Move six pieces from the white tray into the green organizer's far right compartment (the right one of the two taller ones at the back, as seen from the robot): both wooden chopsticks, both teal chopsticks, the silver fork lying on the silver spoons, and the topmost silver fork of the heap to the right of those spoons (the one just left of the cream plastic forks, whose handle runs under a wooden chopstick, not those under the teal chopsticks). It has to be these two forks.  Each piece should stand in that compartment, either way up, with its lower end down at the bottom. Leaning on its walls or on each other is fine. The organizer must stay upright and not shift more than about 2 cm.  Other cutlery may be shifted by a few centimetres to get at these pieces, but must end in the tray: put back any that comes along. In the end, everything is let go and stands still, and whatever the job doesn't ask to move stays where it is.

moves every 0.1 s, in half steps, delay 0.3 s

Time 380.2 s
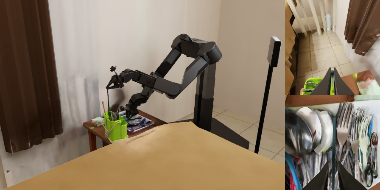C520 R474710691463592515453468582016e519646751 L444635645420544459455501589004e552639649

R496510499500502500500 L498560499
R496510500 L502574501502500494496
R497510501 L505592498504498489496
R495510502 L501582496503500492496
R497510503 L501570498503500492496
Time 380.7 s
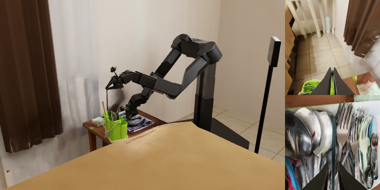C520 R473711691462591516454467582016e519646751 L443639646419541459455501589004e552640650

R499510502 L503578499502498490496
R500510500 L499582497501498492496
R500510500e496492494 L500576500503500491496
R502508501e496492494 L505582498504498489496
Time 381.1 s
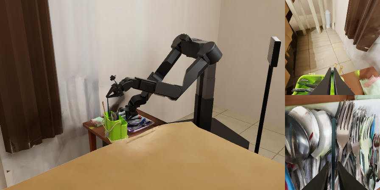C520 R473713692462591516454466582016e520646750 L443652645420544459455502589004e554644652

R502512507 L505582493501498492496
R502514507 L503576499501498492496
R503512510 L506568500503498492496
R505512510 L505556498502498494496
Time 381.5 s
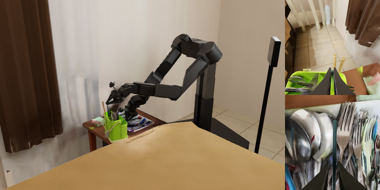C520 R472714691463592515455468583016e519645749 L442664646422547459455503589004e554645655

R505512510 L506536496
R504510508 L506524496
R503510510501502498484 L505510498503500499514
R504510508501502498484 L503508497503500499511
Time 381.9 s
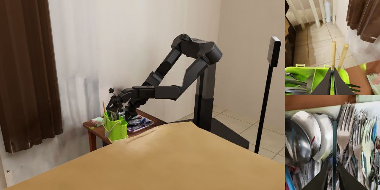C520 R472714691462591515455468583016e519645748 L442673646423549459455504589004e554646657

R505512508501502498495 L503508497501500498509
R508512507 L504508495
R509512505 L504506495
R509512505 L503506497
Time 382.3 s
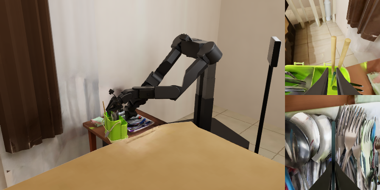C520 R471713691462591515455467583005e519644748 L442675646423550459455504589014e554646657

R510502508 L525488507503500499500
R510492508499498497496 L547470517504502500500
R509484503496496499496 L556448523502506505500
R506490507 L537456505500504506500
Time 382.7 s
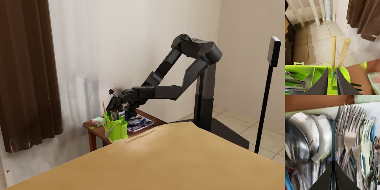C520 R471713691462591516455467583005e519644749 L443675647424551459455503589014e555647657

R512470509489490500496e480502554 L538456506509510505500
R520448509481482499496e473504586 L555464512523518502500
R511456510483484500496 L548472498516512504500
R510462497478482501496 L545476487516510504500
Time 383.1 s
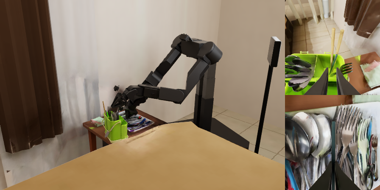C520 R473710691463592513454470583005e517644753 L451669652424554465458499591014e562652654

R521464482472476496496 L545476504525518501500
R519460488467474496496 L558466500529520502500
R508468503469476497496 L561474491530518500500
R509472499469476497496 L558474494529518502500
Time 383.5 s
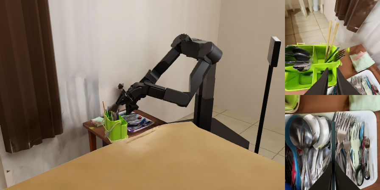C520 R474702692462592497444479580005e513645765 L459665655421559483469484594014e570656649

R510470495469476497496 L555472501529520502500
R510470495469476497496 L551480506528520500507
R507472498469478497496 L545486506528518500507
R506474500471478498496 L534500519528518500516
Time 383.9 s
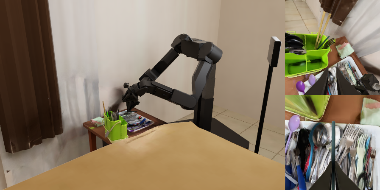C520 R475695689466589470429497570005e513646777 L469661658421560511483461591014e579659644

R506474502471478498496 L525510524528518500512
R506474502474480497496 L516520532527518497522
R502480505478484496496 L509524527523514496517
R502488505482488498496 L505528527521512495510
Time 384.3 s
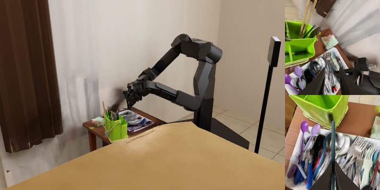C520 R476688686475580446417511555005e513646786 L477658664424554536497442581028e585661643

R500488504482488498496 L503522516512506496500
R497490508482486498496 L502516501
R492494510485490499496 L502510494
R489498513494498498496 L501508496
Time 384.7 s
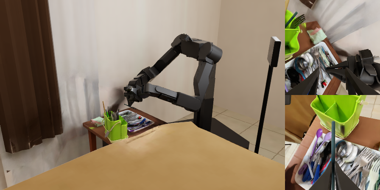C520 R478682684485570430410520539005e512645791 L478660670429548552506431572046e587662645

R490494509492496497496 L503508497
R495486502487492500496 L503506499
R487486506487492500496 L503506499
R485482507487492500496 L503506499
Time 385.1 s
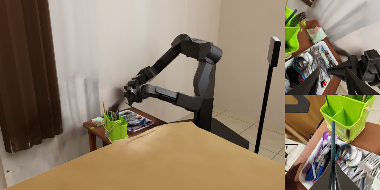C520 R480681684492563423408525530005e512644793 L478661670429548552505430571046e587663645

R480484508491498501496 L503506499
R481492510 L503506499
R488496508 L501504498
R489494507
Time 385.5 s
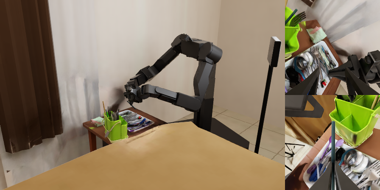C520 R481678683499556417406527520005e512643793 L478661670429548552505430571046e587663645

R489494507
R489494507
R489494507
R489494507
R491496507
R494496504
hold
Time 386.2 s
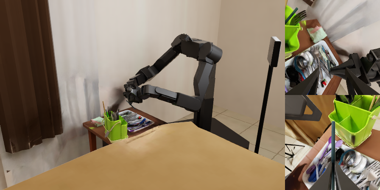C520 R480678683498555417406528520005e512643793 L478662670429548552505430571046e587663645

hold
hold
L479518509
L459536523
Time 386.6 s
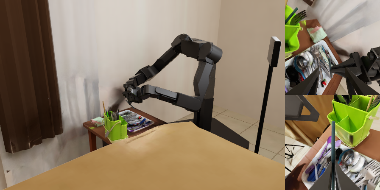C520 R479678684498555417406527521005e511643794 L478662670429548552505430571046e587663646

L462540527
L471522528499502497495
L477510517498500499495
L483504511497500501479
L489500513497502501483
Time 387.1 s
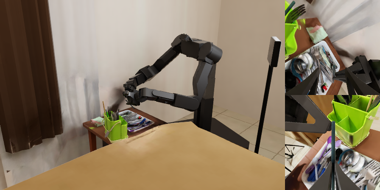C520 R479678684498555417406527521005e511643794 L474668673430548553504429570046e584663648

L495498509497502501466
L493496506497500501476
L496498505498500499489
L498500499498500499495
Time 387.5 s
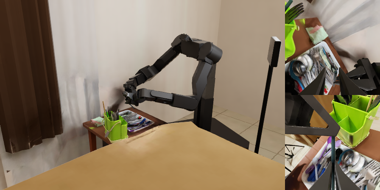C520 R479678684498555417406527521005e511643794 L472669674430548553504429570017e582662648

L496500499497498501495
L496500499497498501495
R501500498500498500515
R501500498500498500515
R501500498500500500512
hold
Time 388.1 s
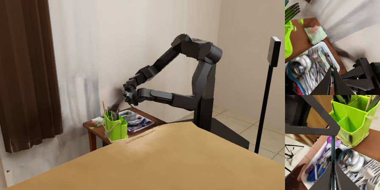C520 R478678684498555417406527521006e511643794 L471669675430548553504429570005e582662649

R504504500
R504504500
R502506501
R500500528508506496500 L489478483489492502495
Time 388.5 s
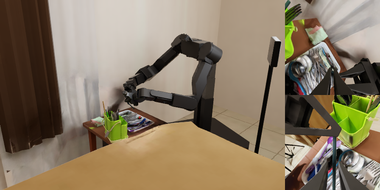C520 R478677684498555416406527520018e511642794 L471669675430548552504429571005e581662649

R498494557514512497500 L480458463478484502495
R503490550509508499500 L480446473485492507495
R510518531517512495500 L479434475481490510495
R512544519526520493500 L483444464474482507495
R519548513526520493500 L483434466469482508495
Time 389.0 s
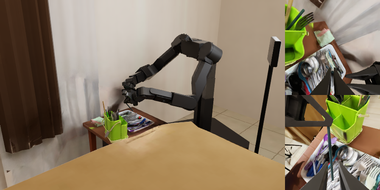C520 R475675690493560420407526527018e511641798 L469667671427554543497436576005e580661648

R519550511528518493500 L481422465469484510495
R518552509528518493500 L483422466471484510495
R516550510528520493500 L485432465469482508495
R515550512528520493500 L484436468470482506495
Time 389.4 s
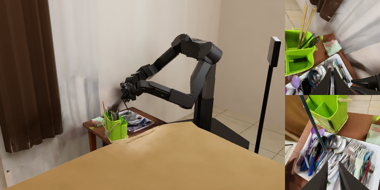C520 R472680697483573434415523547018e512642800 L465658664421558523488450586005e575657647

R515550512528520493500 L481434470470482506495
R510552512531520492500 L477436470472482507495
R506554513531520492500 L474444471472482507495
R496560511529522496500e506514449 L465458472473482505495
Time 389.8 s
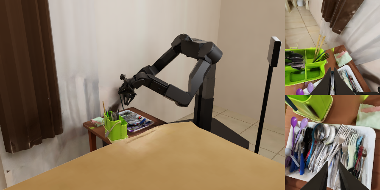C520 R471688702477585453425515565018e512643796 L461646657418557498477470592005e568652644

R488558508524518498500e505514451 L461476479476484502495
R497550501517512495500 L468488488483490500495
R499542502511506498500 L469498491489492500495
R496532499 L471502485491492501495e479490518
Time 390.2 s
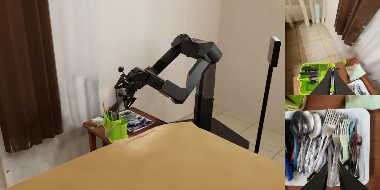C520 R470697705475593474437504577018e512645789 L456636649417550475464488593005e562645643

R498526495 L471504492492494499495
R500522494 L476504495496496499495
R503520492 L482500491496496500495
R505518493 L484498490496496500495
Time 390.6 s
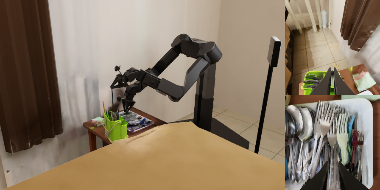C520 R469704706475595481441501581018e513646784 L450635647419547465459496591005e557642645

R505518493 L485500494496496500495
R505518493 L482498496496496500495
R505520493 L484500498496496500495
R507516494 L490498498
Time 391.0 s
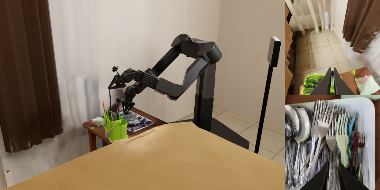C520 R468706706475595481441500581018e513647783 L446636645419545462456499590005e554640647

R508510495 L495500502
R508508495
R508508495 L497496501
R508508495 L497494501
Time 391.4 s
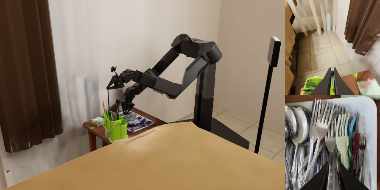C520 R467708706475595481441500581018e513647782 L444636645420544459454501589005e552639649

R508508495 L497494503
R508508495 L499496502
R508506495
R507506498
R504504501
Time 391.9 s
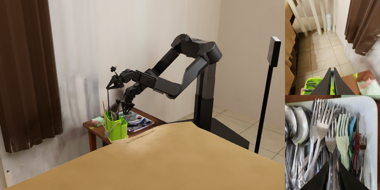C520 R468708705475595481441500581018e513647782 L444635644420544458454501589005e552639648

R504504501
R502504501
R502504501
R502504501
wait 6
R500506500 L497530501
R497512497 L497560501501500498495
R497512497 L502574501503500492495
R498512499 L505588498503500491495
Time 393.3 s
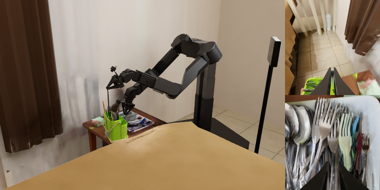C520 R468709704475595481440500580018e513647781 L444635644420542458454501589005e552639649

R496510500 L500582496503498492495
R497510501 L501572496503498492495
R498510499 L500578500503498491495
R501510498 L501582496503498492495
